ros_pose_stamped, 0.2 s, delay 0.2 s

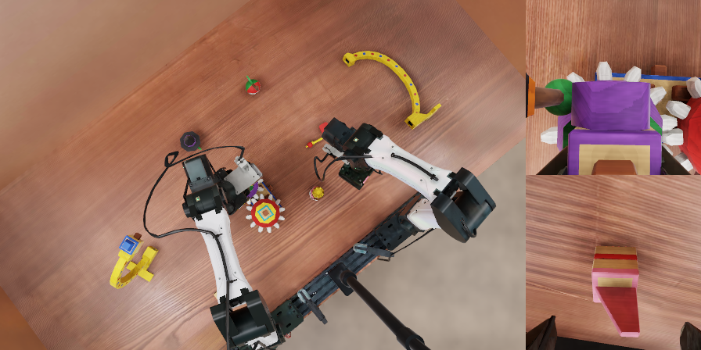R 187 -217 83, -24 -7 -97, 25 -97 1, 65. L 352 61 133, -2 -46 -89, -100 -3 4, 31. Camera 253 65 1273, 7 -6 -100, -61 -79 0
right_pose: {position: {x: 0.1872, y: -0.2173, z: 0.0830}, orientation: {x: 0.984, y: 0.125, z: -0.125, w: 0.021}}
right_gripper: {position: 0.0651}
left_pose: {position: {x: 0.3522, y: 0.0606, z: 0.1326}, orientation: {x: 0.700, y: -0.674, z: 0.155, w: 0.178}}
left_gripper: {position: 0.0311}

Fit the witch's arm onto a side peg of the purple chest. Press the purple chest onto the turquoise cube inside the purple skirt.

right_pose: {position: {x: 0.1872, y: -0.2173, z: 0.0831}, orientation: {x: 0.984, y: 0.126, z: -0.125, w: 0.020}}
right_gripper: {position: 0.0656}
left_pose: {position: {x: 0.3486, y: 0.0643, z: 0.1209}, orientation: {x: 0.700, y: -0.675, z: 0.158, w: 0.173}}
left_gripper: {position: 0.0000}
